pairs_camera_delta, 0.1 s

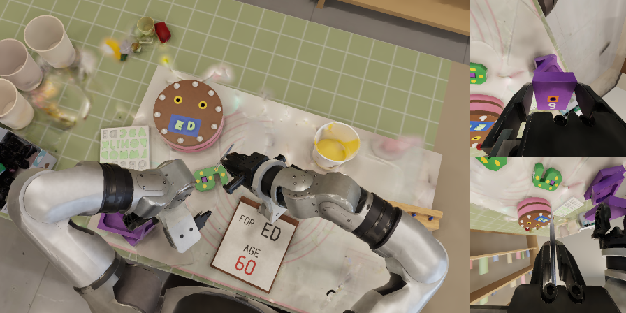R -12 7 787, -63 -28 72, -70 60 -38, 8. L -157 101 814, -42 40 82, -70 43 -57, 60. Camera 924, 0 -25 -97

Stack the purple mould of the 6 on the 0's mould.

R: position x=+0 y=+0 z=+0 rotation rx=+0.0 ry=-0.1 rz=+0.0 grip=-8 | L: position x=-10 y=+9 z=+11 rotation rx=+10.3 ry=-6.1 rz=-19.3 grip=-41
